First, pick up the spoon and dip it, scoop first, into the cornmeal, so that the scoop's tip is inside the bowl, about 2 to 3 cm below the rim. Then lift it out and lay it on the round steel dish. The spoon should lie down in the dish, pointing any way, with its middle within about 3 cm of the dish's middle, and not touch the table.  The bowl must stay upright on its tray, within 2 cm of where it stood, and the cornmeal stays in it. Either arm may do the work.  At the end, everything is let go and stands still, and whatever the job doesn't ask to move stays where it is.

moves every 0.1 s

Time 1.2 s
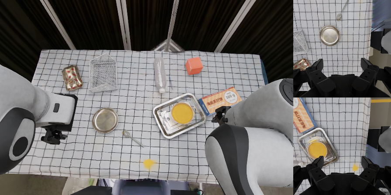C568 R562641274499600497494497400085e556553158 L436635283499600503495503400085e431554162

R484508501500493500460
R468515501500485500460
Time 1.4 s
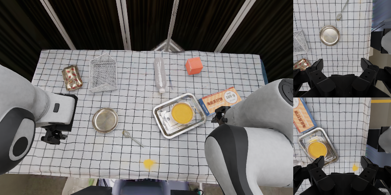C568 R562641274499600497497497400075e556553158 L436635283499600503495503400085e431554162

R451524502500469500460
R440533501500456500474
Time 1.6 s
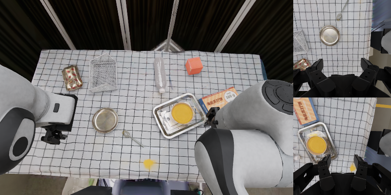C568 R555643275501600498513498401048e558553159 L436635283499600503495503400085e431554162

R436539501499448501488
R436541501499445501500
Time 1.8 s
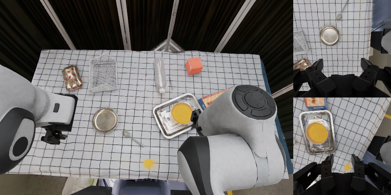C568 R546647275502600499539498408042e561552161 L436635283499600503495503400085e431554162

R439542502498444501500
R440542502498444501500
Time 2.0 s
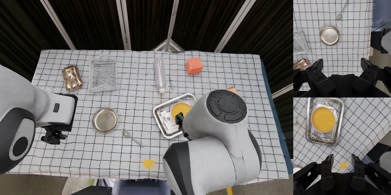C568 R539650276502600500558499418042e563551164 L436635283499600503495503400085e431554162

R442543502498444501500
R443544502498443500500
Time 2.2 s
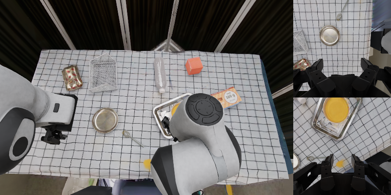C568 R528657276501600501583499444042e564548171 L436635283499600503495503400085e431554162

R444545502498443500500
R445547502498443500500
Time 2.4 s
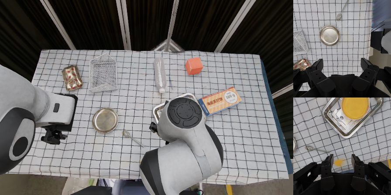C568 R522661276501600501593499464042e564547176 L436635283499600503495503400085e431554162

R447548503498443499500
R448549505498443499500
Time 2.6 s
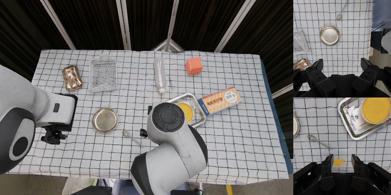C568 R512668276500600502600500500042e561546185 L436635283499600503495503400085e431554162

R450551506498443499500
R451553508498443499500
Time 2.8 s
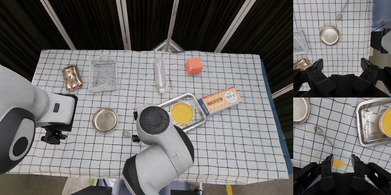C568 R506672276500600502598500522042e559545191 L436635283499600503495503400085e431554162

R455556508498444499500
R459558508498446499500
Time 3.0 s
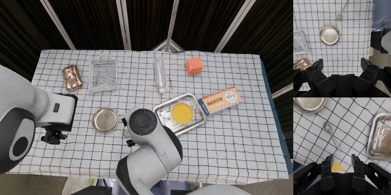C568 R498681276499600502583500555042e552546201 L436635283499600503495503400085e431554162

R467557508499456499500
R473556507499465499500
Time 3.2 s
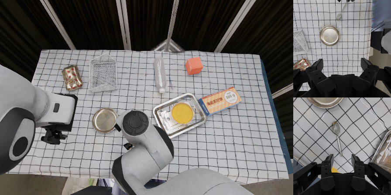C568 R493688277499600501569500573042e546547208 L436635283499600503495503400085e431554162

R480549506499478499500
R485543505499487499500
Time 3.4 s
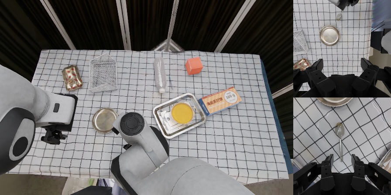C568 R491695277499600501561500580042e542549214 L436635283499600503495503400085e431554162

R489535504499494499500
R492529503500496499500
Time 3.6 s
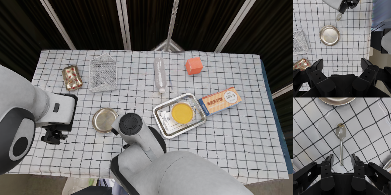C568 R490699278499600500559501581042e539551218 L436635283499600503495503400085e431554162

R494520502
R495514502
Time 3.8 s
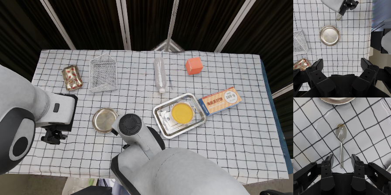C568 R490701278499600500558501581042e538552220 L436635283499600503495503400085e431554162

R496509502
R497507502
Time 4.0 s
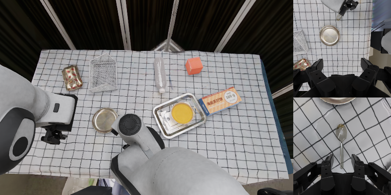C568 R489702278499600500558501581042e537552220 L436635283499600503495503400085e431554162

R497506502
R497507501
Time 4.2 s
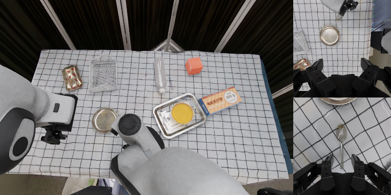C568 R489702278499600500558500582042e537552220 L436635283499600503495503400085e431554162

R498507501
R498506501
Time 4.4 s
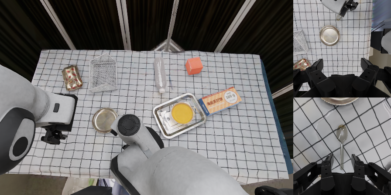C568 R489702278499600500557500582042e536553221 L436635283499600503495503400085e431554162

R499504501
R500502501
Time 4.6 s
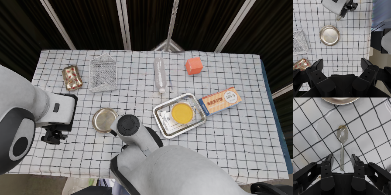C568 R489703278500600500556500583042e536553222 L436635283499600503495503400085e431554162

hold
R501498501
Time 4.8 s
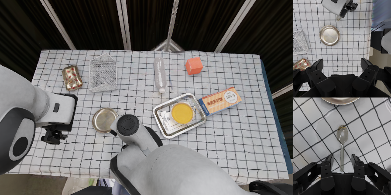C568 R488704278500600500556500583042e536553222 L436635283499600503495503400085e431554162

R501498501
R501498500
R501498500
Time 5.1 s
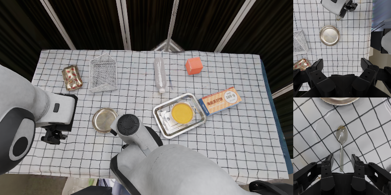C568 R489704278500600500556500583042e536553222 L436635283499600503495503400085e431554162

R501498499
R501498499
R501498499
R501498499
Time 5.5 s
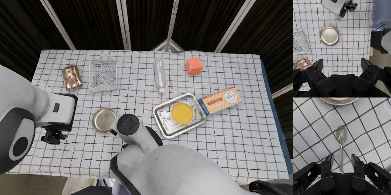C568 R489704279500600500557500582042e536553222 L436635283499600503495503400085e431554162

R501498499
R501498499
R501498499
R501498499
R501498499
R501498499
R501501499
R501504499
R501506500
R501509500
R501512500500499500500
R501513500
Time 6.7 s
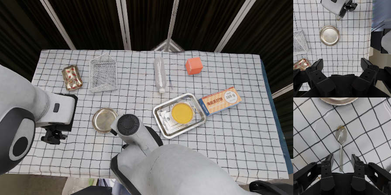C568 R489704279500600501557500582042e536553222 L436635283499600503495503400085e431554162

R500516500
R500519500
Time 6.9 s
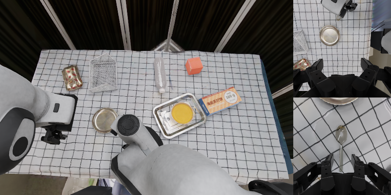C568 R489704279500600501556499583042e535554223 L436635283499600503495503400085e431554162

R500519500
R500520500
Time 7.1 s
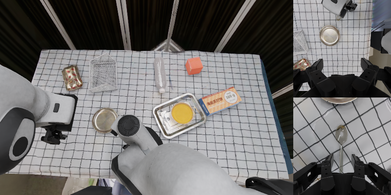C568 R489705279500600501556499583042e535554223 L436635283499600503495503400085e431554162

R500520501
R500519501
